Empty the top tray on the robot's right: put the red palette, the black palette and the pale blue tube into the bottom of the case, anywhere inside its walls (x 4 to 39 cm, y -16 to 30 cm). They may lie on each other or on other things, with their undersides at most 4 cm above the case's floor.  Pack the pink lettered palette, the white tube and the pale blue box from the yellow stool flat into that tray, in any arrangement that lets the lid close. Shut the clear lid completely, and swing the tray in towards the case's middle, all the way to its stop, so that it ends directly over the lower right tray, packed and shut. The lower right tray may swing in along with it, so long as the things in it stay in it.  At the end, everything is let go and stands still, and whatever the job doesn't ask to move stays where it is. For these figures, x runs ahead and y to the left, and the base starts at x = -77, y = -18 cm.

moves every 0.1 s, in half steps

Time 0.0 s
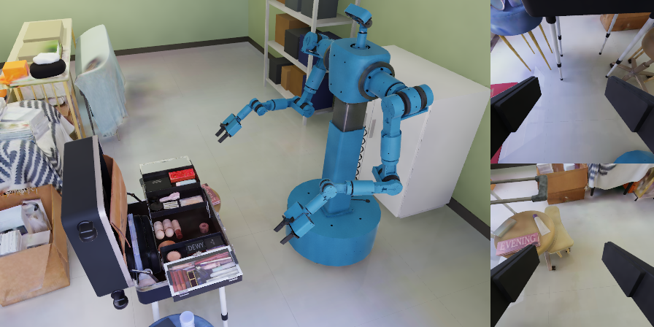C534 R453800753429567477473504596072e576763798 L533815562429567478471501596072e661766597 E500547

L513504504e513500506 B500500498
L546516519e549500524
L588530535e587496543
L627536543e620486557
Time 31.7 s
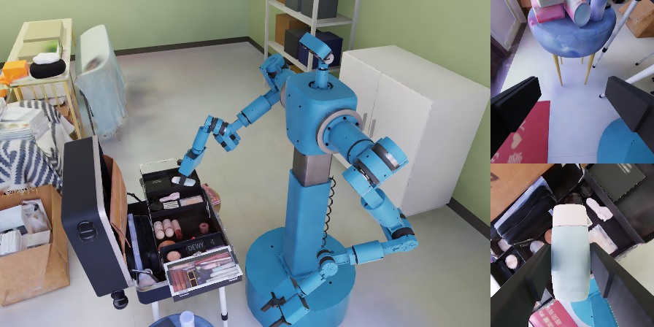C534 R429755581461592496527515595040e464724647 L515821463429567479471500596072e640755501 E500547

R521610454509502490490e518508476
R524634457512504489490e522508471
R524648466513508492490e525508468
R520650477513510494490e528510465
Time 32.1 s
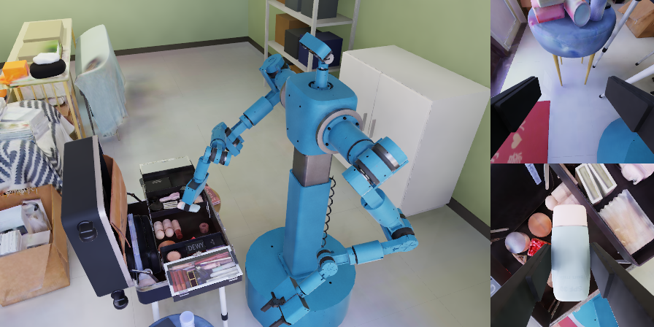C534 R434784572468595505532506595040e469725641 L515821463429567479471500596072e640755501 E500547

R513642492510512495490e529510467
R503622503508512501490e528510471
R497600510508510502490e525508474
R494570511506508502490e519506481
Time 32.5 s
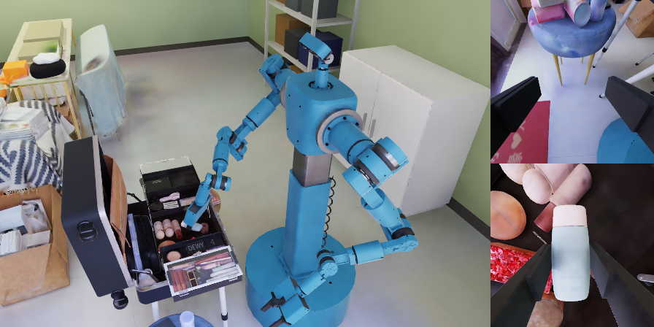C534 R434809573469594513540500592040e474727635 L515821463429567479471500596072e640755501 E500547

R496538507501506503490e512504489
R499514502e505502497
hold
hold
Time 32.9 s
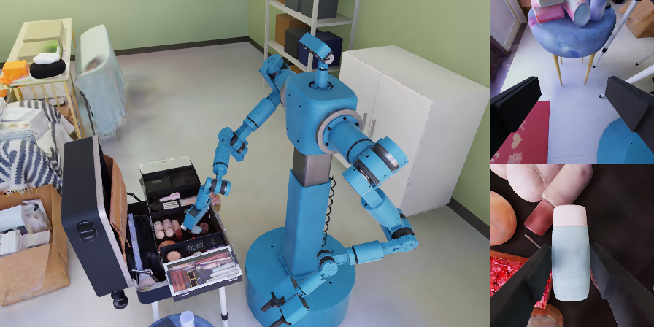C534 R433813573469594514542500591040e475728634 L515821463429567479471500596072e640755501 E500547

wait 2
R500512500
R500524500
R500528500501498498490
R500528500
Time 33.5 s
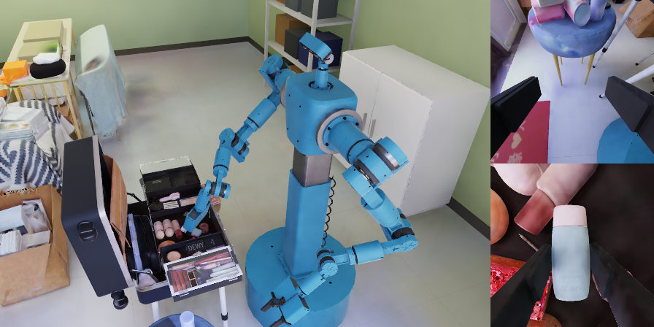C534 R433817573469594514541500591040e477729633 L515821463429567479471500596072e640755501 E500547

R500518500
R502510501
R502504501500498500514e492496504
R500500500500498500512e491494503
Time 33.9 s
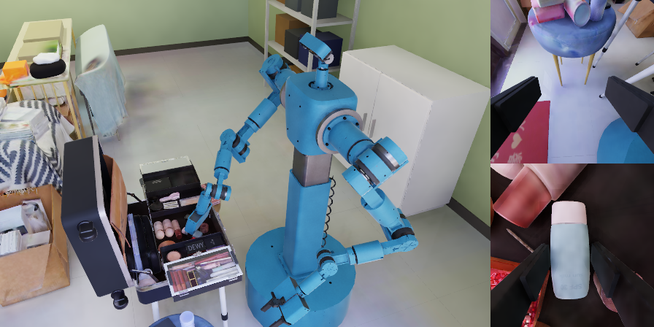C534 R434820573470594514541500591049e478729632 L515821463429567479471500596072e640755501 E500547

R497498501500500500505
hold
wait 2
R497490501
R495480503
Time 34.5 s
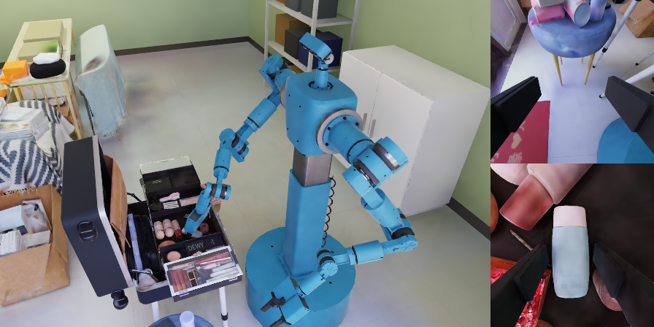C534 R434818573469594514540500592051e476728633 L515821463429567479471500596072e640755501 E500547

R495444503496506501500
R495410503493512502500
R492400504486522504500
R496404501481530507500
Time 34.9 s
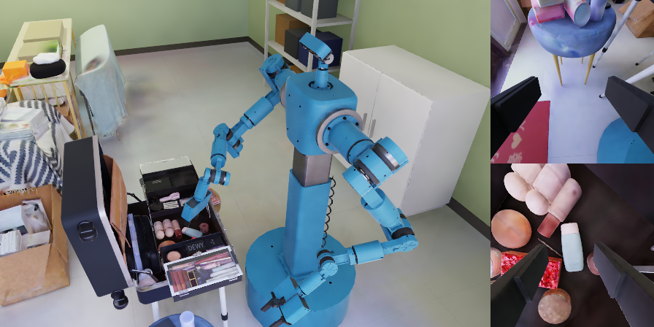C534 R433800574469595511552507585051e469725639 L515821463429567479471500596072e640755501 E500547

R494406506479532506500
R496408507480530504500
R490414526480532504500
R486426537480532504500
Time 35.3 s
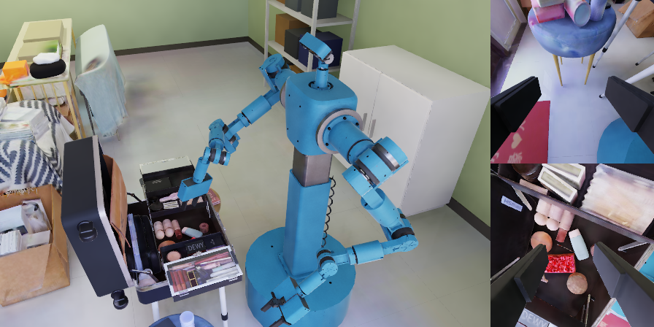C534 R432781578467594504571521567051e464724648 L515821463429567479471500596072e640755502 E500547

R482434555480530504500
R478442569482530505500
R478444569479532506500e502528559
R476444574479532506500e507530557
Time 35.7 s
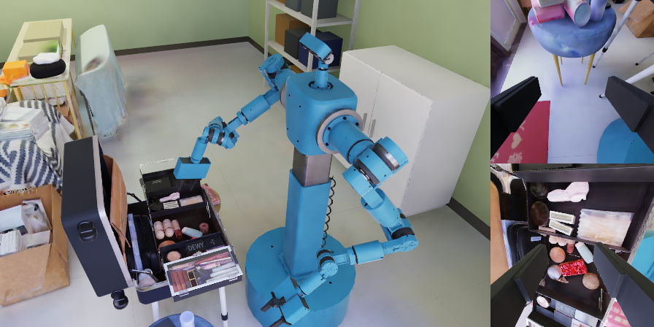C534 R427768592463593499583533545051e462727660 L515821463429567479471500596072e640755501 E500547

R481446572480532502500
R479444571480532504500
R485466541491518503500
R496494511
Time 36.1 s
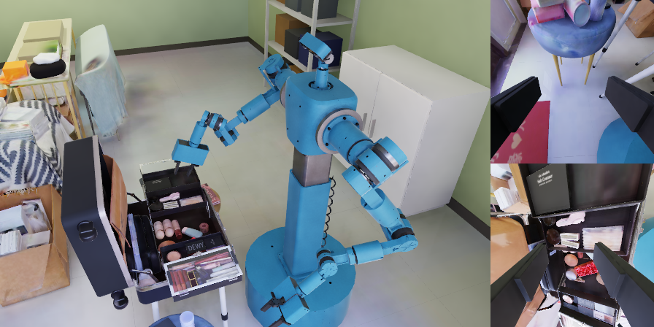C534 R423758604460592496589539525051e462729669 L515821463429567479471500596072e640755501 E500547

hold
hold
hold
R496498501496506499500e502504501
R482498505488522498500e509510499
